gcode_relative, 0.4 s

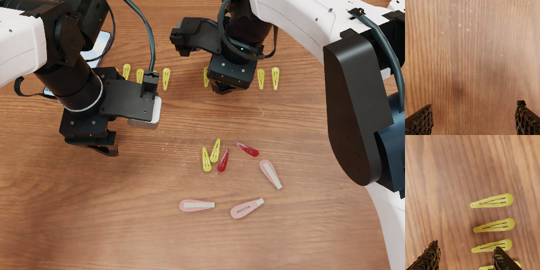R 420 5 44, 4 25 -97, 99 -16 0, 42. L 297 169 79, 1 -15 -99, -100 1 -1, 64. Camera -6 -24 699, 44 8 -90, 7 -100 -6

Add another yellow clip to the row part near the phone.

T1 G91 G1 X-25.8 Y-48.3 Z5.6 A-1.2 B0.8 C-9.4 S36.3
T2 G91 G1 X-2.5 Y-55.3 Z-3.6 A1.0 B-0.4 C3.4 S63.7
